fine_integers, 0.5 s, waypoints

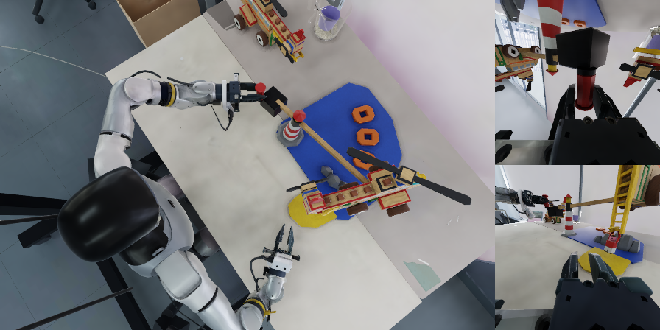R 244 -226 72, 81 59 -2, 59 -81 3, 15. L 423 112 156, 79 -61 -6, 60 79 -13, 22. Camera 177 -135 900, 11 15 -98, 78 -63 0
24372,-22610,7161,-18772,-6400,-18612,1543,42314,11172,15628,4317,16044,-6077,2208

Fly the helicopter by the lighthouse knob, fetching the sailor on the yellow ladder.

24378,-22615,7171,-18771,-6398,-18617,1562,41966,11057,15951,5068,16260,-5085,0
